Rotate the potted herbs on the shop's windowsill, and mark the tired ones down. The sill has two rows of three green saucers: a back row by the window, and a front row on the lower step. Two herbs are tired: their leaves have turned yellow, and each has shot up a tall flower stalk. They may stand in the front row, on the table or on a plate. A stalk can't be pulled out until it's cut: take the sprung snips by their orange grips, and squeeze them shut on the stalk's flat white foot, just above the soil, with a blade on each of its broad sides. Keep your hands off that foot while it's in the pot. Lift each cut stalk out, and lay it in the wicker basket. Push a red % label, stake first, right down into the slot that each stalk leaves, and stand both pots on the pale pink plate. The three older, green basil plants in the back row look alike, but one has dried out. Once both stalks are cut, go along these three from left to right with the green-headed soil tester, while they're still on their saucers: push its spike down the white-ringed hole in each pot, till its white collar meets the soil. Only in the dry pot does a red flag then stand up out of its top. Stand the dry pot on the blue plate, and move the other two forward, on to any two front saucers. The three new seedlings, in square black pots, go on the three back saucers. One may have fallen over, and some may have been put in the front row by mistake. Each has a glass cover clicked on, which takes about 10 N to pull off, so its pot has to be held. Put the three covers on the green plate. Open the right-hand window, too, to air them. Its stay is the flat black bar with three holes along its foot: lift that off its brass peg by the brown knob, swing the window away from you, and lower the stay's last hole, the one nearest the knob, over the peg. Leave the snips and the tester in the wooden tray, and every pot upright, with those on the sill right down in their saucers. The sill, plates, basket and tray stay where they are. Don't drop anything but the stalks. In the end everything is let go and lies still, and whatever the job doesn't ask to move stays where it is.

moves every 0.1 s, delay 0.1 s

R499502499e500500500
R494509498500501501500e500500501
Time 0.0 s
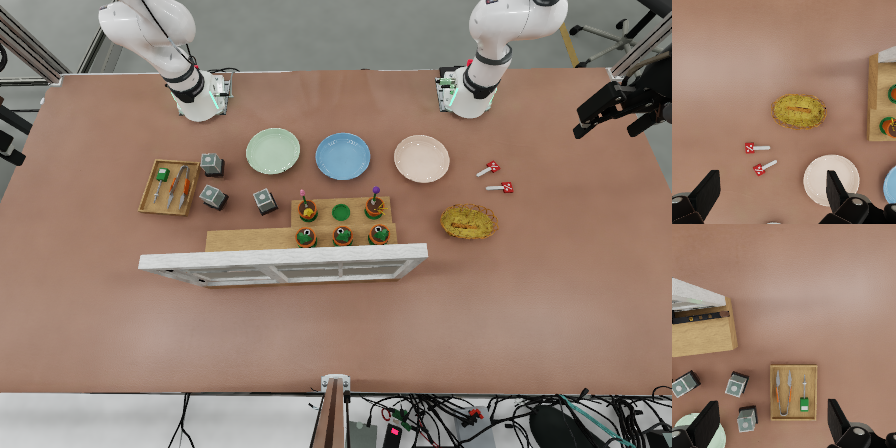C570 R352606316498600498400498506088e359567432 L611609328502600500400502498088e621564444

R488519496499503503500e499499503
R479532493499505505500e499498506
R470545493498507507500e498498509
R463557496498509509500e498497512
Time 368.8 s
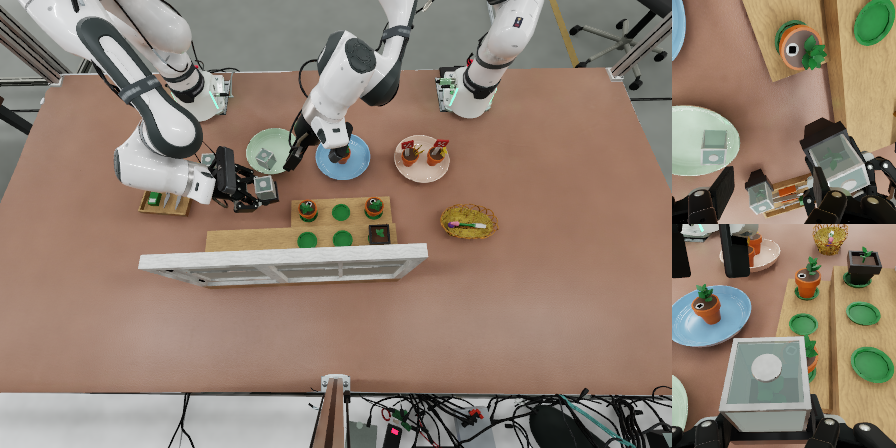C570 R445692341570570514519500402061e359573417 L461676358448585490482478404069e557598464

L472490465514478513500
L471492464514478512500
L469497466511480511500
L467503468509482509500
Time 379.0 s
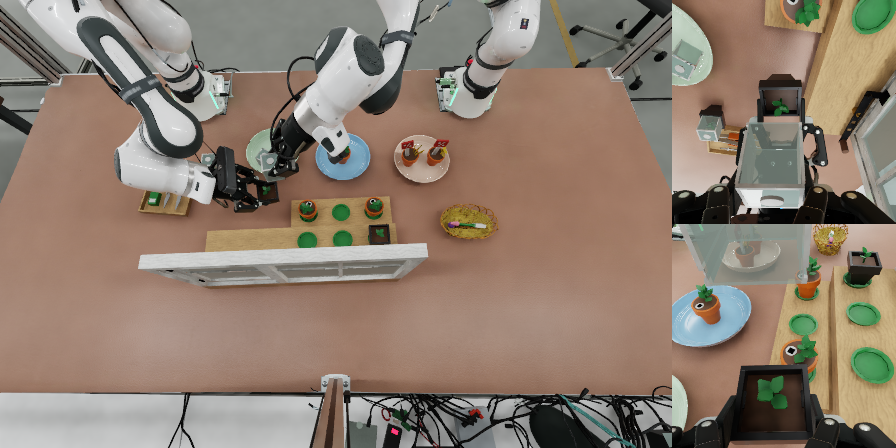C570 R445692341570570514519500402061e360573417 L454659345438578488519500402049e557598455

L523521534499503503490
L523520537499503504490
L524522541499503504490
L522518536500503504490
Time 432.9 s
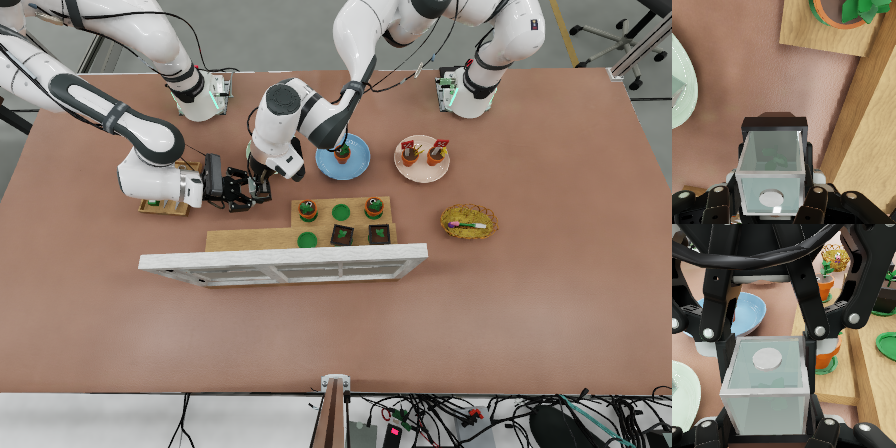C570 R437703348581556517520500402061e316599404 L435694349461592492520500402049e546626438

R494510498 L505435500500501503490
R496509498 L515425502
R500504499 L519436503
R503501500 L520450505
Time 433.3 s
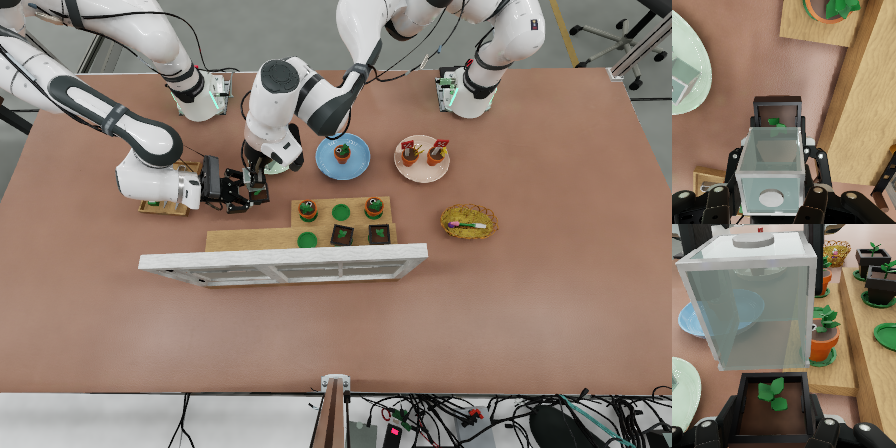C570 R435705348581556516518502402061e315599404 L436677348460591492520500402049e548620438

R504500500 L514474505
R504500500 L508492505
R504500500 L504502503
R503500500 L502504501
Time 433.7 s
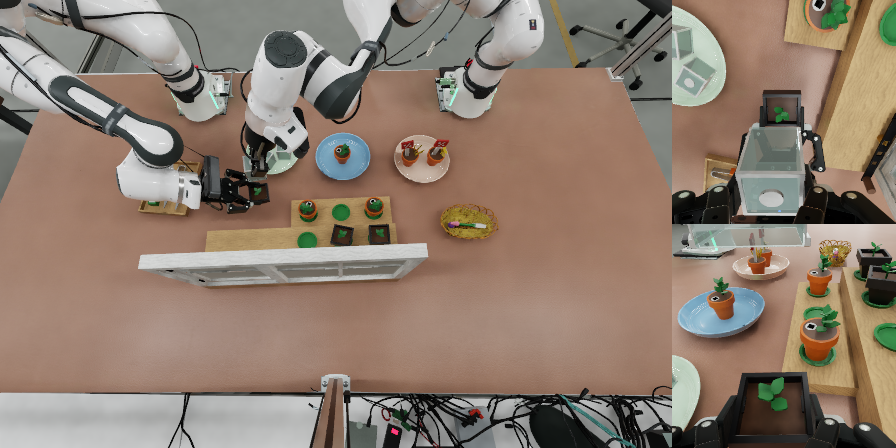C570 R435706348581557516519501402061e315599404 L440667349460591494521502402049e550613440

L501502499
L501500498497501501490
L500499498497501501490
L499499498497501502490
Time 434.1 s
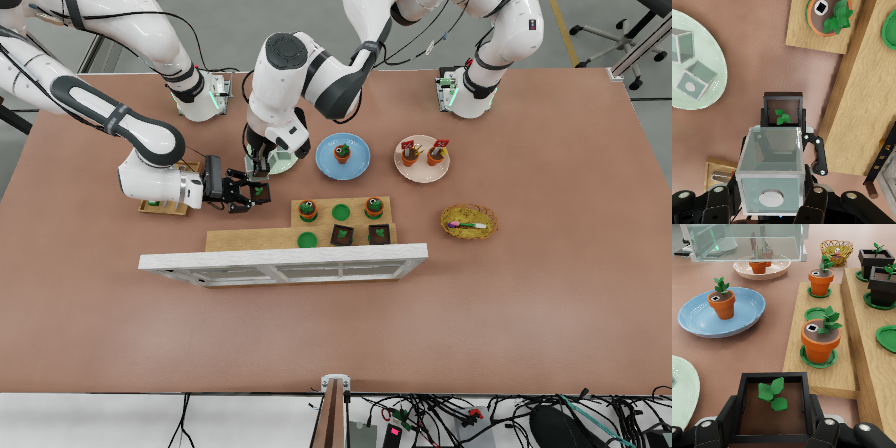C570 R436706348581557516520500402061e316599404 L441668350460592494520502402049e550613441

L498499498
L498499499
L498499500
L498498500
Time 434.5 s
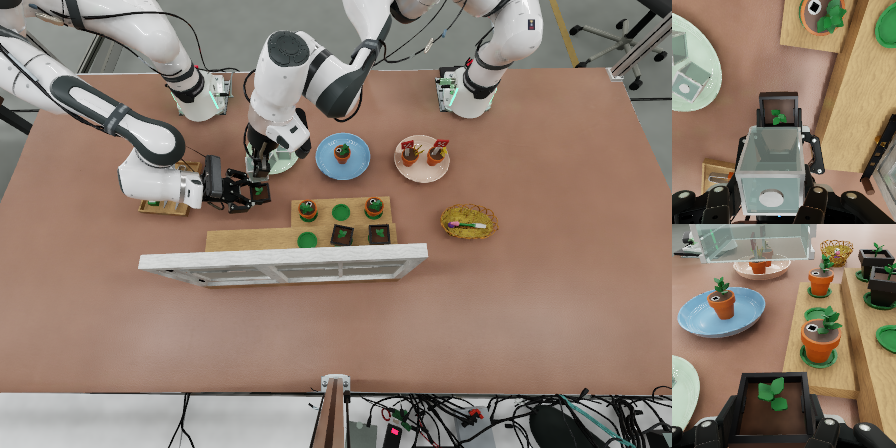C570 R436706348581557516520500402061e316599404 L441668349460591491519499402049e549613443

L498498500
L498499500
hold
hold
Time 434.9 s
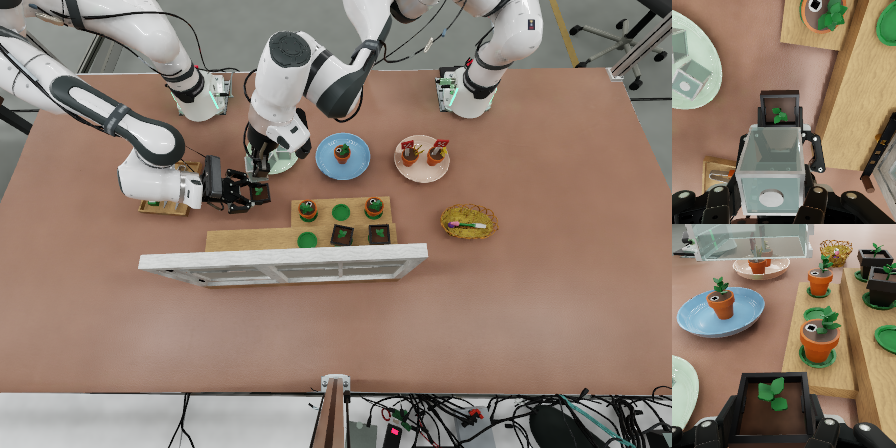C570 R436706348581557516519500402061e316599404 L440668349459591492520500402049e549613443

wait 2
L498508513501502500490
L496515525501504500490
L494523537501505500490
L494521535500504500490
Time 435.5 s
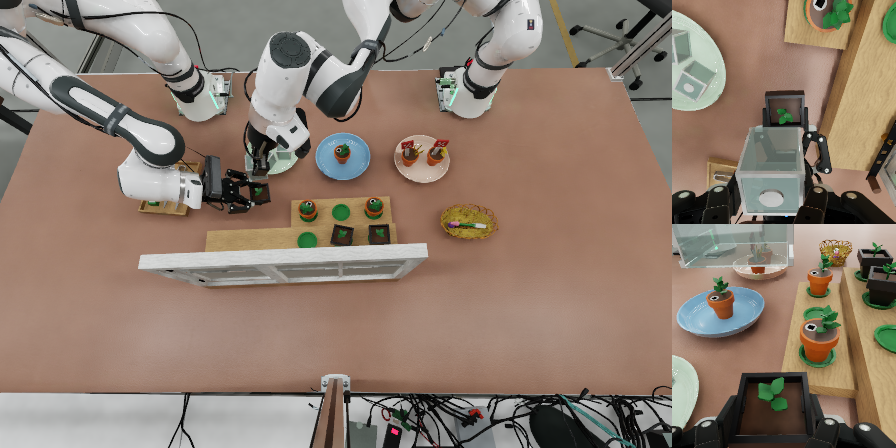C570 R436706348581557516519500402061e316599404 L440670352459591493517500401049e549613445

L495523537500504500490
L496523538500505500490
L496525540501506500490
L498520532501505500490
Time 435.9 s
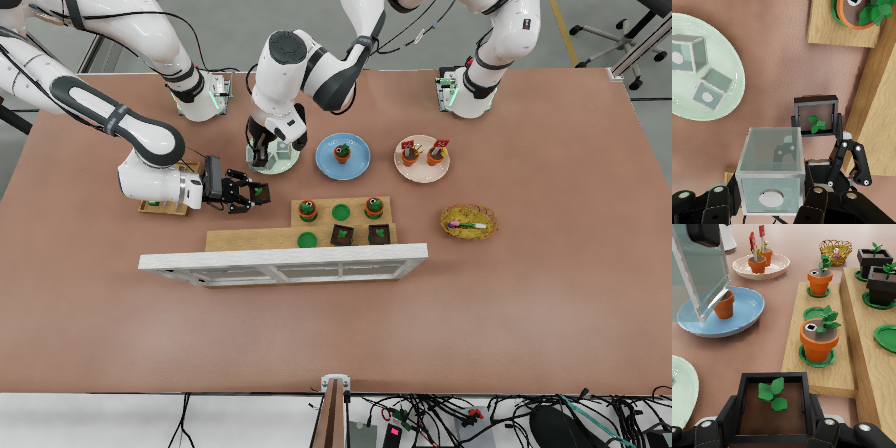C570 R436706348581557516519500402061e316599404 L437676363459591495512499401049e548613453

L497520534501505500490
L497521536501505501490
L496523540501506501490
L497519534501505501490
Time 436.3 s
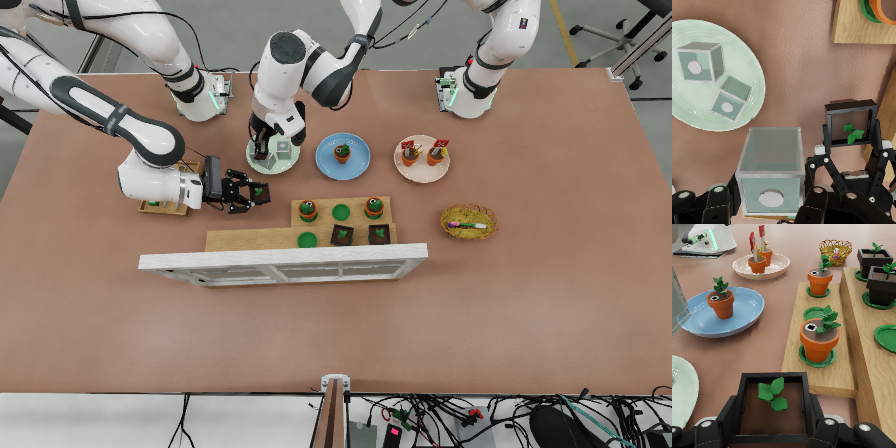C570 R436706348581557516519500402061e316599404 L436683373459591497507499400049e548613459

L497519536501505500490
L496520537501505500490
L495522541501506501490
L496518534501505501490
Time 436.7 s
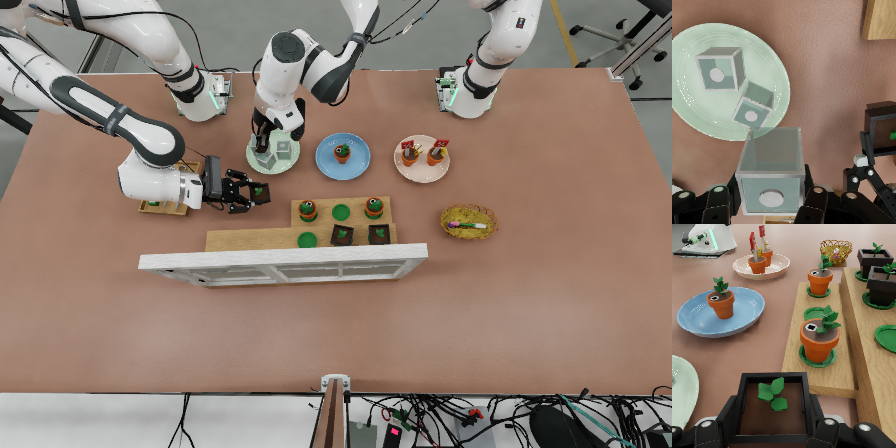C570 R436706348581557516519500402061e316599404 L434689384459591499501500400049e549614465

L496519535501505501490
L496520536501506500490
L495523540501506500490
L496519533501505500490
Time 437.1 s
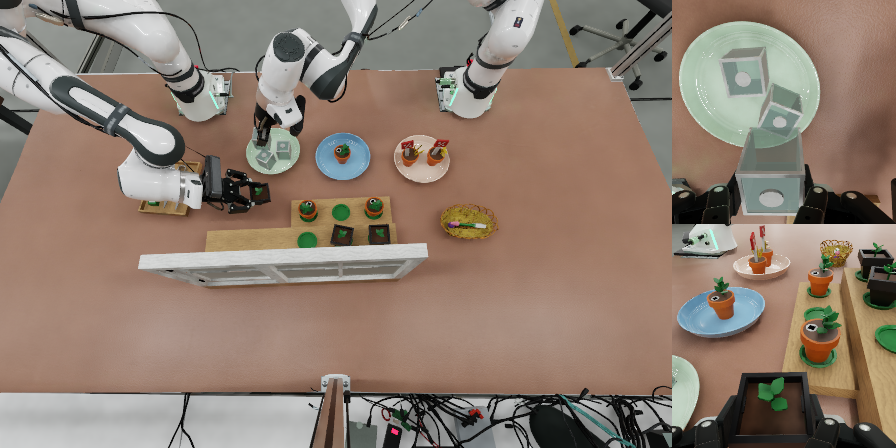C570 R436706348581557516519500402061e316599404 L433695394459591502495500400049e549614470

L496518531500505500490
L496516527500504500490
L496516525500504501490
L496515522500503501490
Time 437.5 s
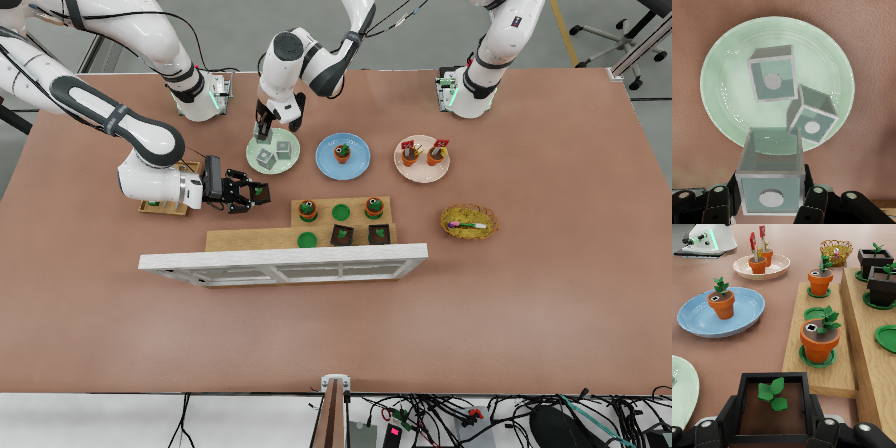C570 R436706348581557516519500402061e316599404 L432701404459591505490501400049e550615474

L497514519500503500490
L497511515
L497509512
L497508510499502500490
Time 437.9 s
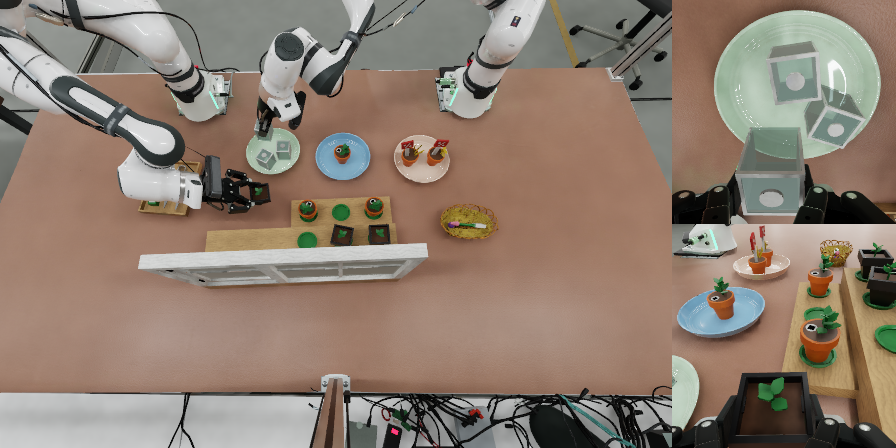C570 R436706348581557516519500402061e316599404 L431704409459591506488501401049e550615476

L497509509
L497509509
L497510510499502500490
L497509508
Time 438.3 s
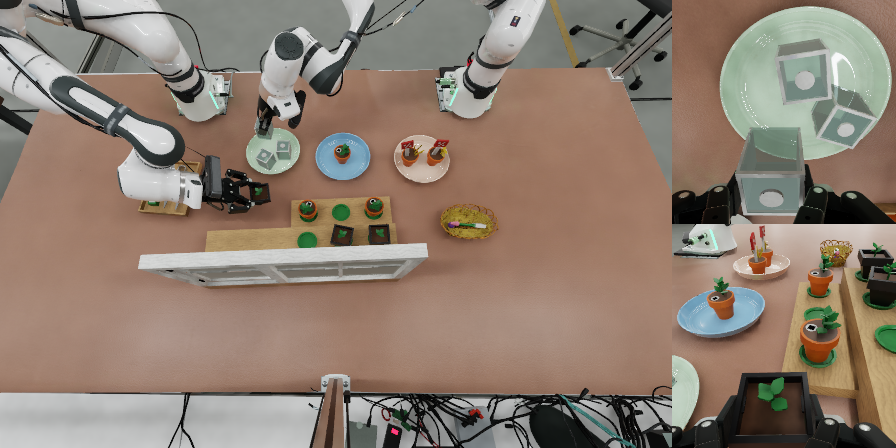C570 R436706348581557516519500402061e316599404 L431705411459591507486501401049e550615477

L497508505
L497506503
L497505502
L497505501
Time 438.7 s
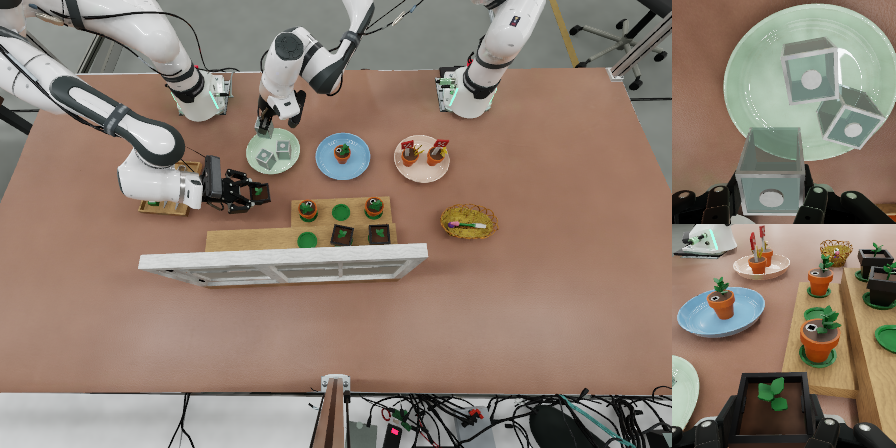C570 R436706348581557516519500402061e316599404 L431706413459591508485501401049e550616477

L497505501
L497505501
L498504501
L498503500
L498501500
L498500499
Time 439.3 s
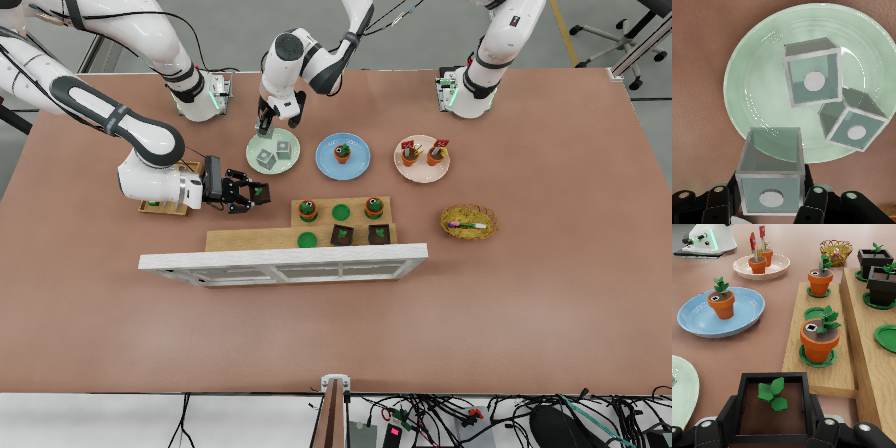C570 R436706348581557516519500402061e316599404 L431707413459591507485501401049e550616478

L498499499
L498498499
L499499498
L499499498
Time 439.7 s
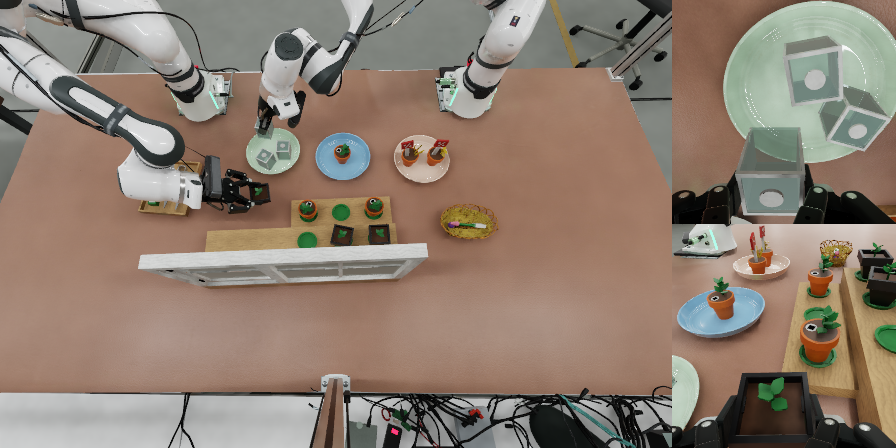C570 R436706348581557516519500402061e316599404 L430707414459591507485500401049e550616478

L500499498
L500500498
L500500498
hold
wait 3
